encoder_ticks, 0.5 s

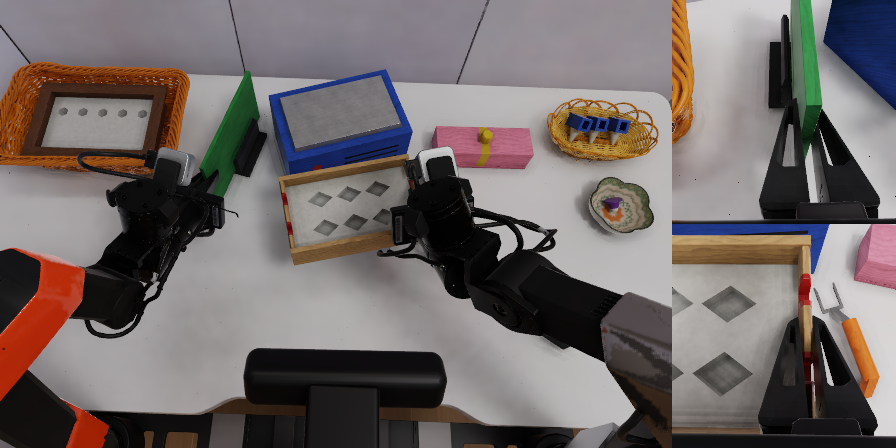R joints 44 97 -58 -1 -26 17, 348 -103 130, 80 17 -58, 23 -97 4, 7. L joints -22 100 -25 -55 6 -2, 390 200 84, 89 -24 -39, -26 -97 1, 6. Camera 18 8 744, 41 0 -91, 4 -100 2
2548,3154,1394,2033,1748,2242,7,1797,3185,1761,1417,2112,2021,6

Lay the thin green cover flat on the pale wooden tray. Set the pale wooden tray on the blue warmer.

2465,3211,1176,2126,1843,2163,0,1792,3086,1634,1652,2124,2019,0
